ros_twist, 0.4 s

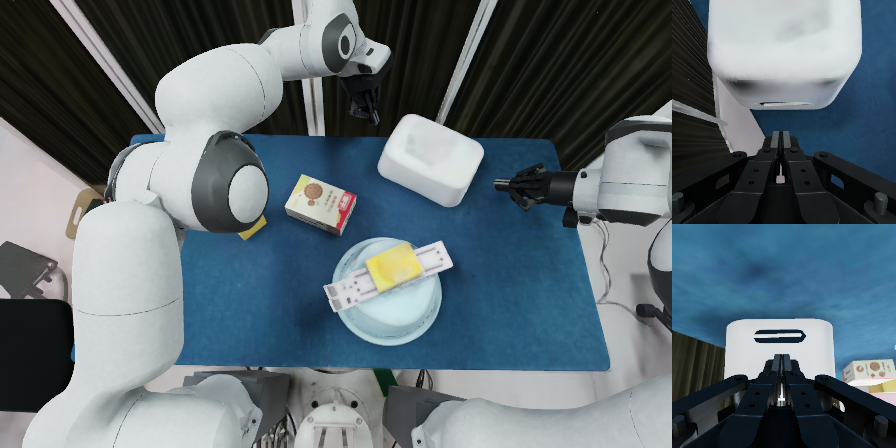R 554 -341 83, 32 74 -60, -91 41 2, 1. L 706 -20 98, -18 -39 -91, -90 43 0, 1. Camera 110 8 858, 36 4 -93, 10 -99 -1

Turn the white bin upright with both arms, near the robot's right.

right_twist: {linear: {x: 0.000, y: 0.001, z: 0.001}, angular: {x: 0.01, y: 0.01, z: 0.00}}
right_gripper: {position: 0.000}
left_twist: {linear: {x: 0.000, y: 0.000, z: 0.000}, angular: {x: 0.00, y: 0.00, z: 0.00}}
left_gripper: {position: 0.000}
